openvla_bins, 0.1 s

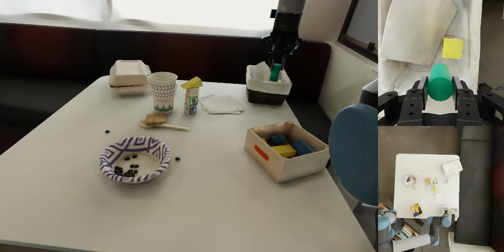R 294 -206 764, -3 85 53, 98 13 -15, 26. Camera 355, 3 -85 -52

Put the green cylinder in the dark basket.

128 131 130 128 128 128 1
